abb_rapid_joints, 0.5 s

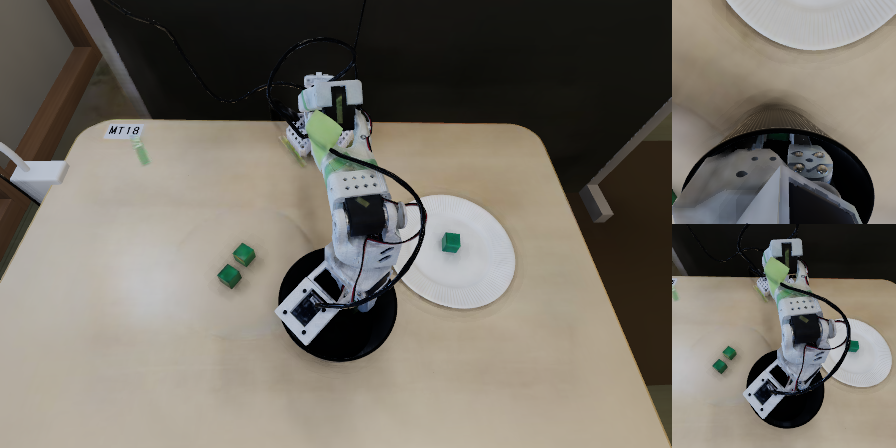R joints -7 47 -49 87 37, 282 39 34, 6 1 -100, 75 65 5, 20. Camera 441 -11 456, -54 6 -84, 5 100 4
MoveAbsJ [-7.5,46.8,-48.6,87.0,37.1], vmax, fine, tool0;
g_MoveTo 19.8;

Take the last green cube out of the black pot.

MoveAbsJ [-4.8,30.4,-39.0,84.2,37.4], vmax, fine, tool0;
g_MoveTo 0.0;
